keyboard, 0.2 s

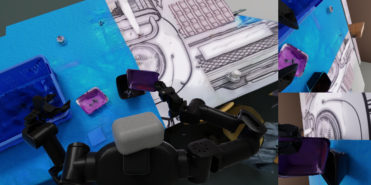R 100 1104 419, -38 57 73, -91 -11 -39, 3. L -451 1087 324, 33 58 74, 92 -3 -38, 92. Camera 1323, -1 95 31, 100 1 0

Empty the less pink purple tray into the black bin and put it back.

R> d37 f11 s13 k9 e6 j6 x3
